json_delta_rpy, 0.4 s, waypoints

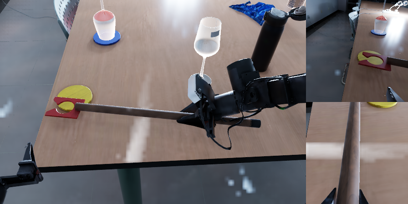R 378 -74 69, 13 86 -49, 99 -17 -4, 22. L 242 314 139, 99 6 -9, 6 -100 4, 87. Camera -58 23 598, 68 -3 -73, -4 -100 0

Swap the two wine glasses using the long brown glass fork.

{"right": {"position": {"x": 61.3, "y": 22.9, "z": 70.7}, "rotation": {"roll": 0.7, "pitch": 0.0, "yaw": -29.1}, "grip": 0.00}, "left": {"position": {"x": 0.0, "y": 0.1, "z": 0.0}}}
